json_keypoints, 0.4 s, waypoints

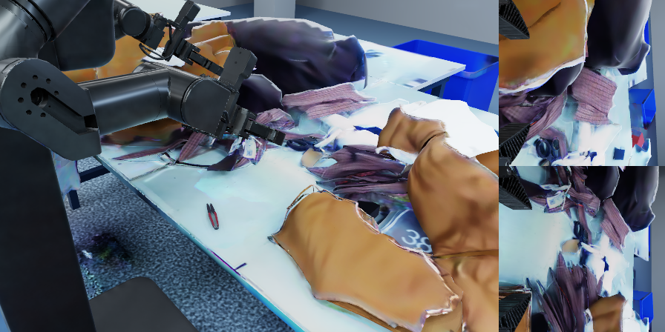R 283 -193 217, 80 20 -56, 21 -98 -5, 105. L 479 223 214, 80 -13 -59, -16 -99 -1, 105. Camera -326 -849 657, 57 65 -51, 75 -66 0
{"right": {"points": [186.6, -217.4, 284.6, 269.3, -132.0, 219.9, 295.9, -254.2, 213.8]}, "left": {"points": [383.1, 238.2, 284.4, 469.0, 161.0, 213.8, 489.3, 284.5, 214.6]}}

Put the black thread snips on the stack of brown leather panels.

{"right": {"points": [196.4, -120.1, 253.4, 230.5, -8.8, 184.4, 302.1, -110.4, 169.3]}}
